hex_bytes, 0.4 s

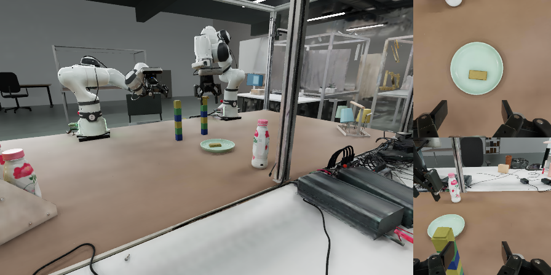R -260 128 1214, 50 44 -75, -84 1 -55, 72. L 14 160 1132, 12 97 -22, -94 4 -33, 80. Camera 386, 0 29 96, 100 0 0

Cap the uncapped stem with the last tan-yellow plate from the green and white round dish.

77973C7F47FD9468002F685D7A9A647BA68385E18C
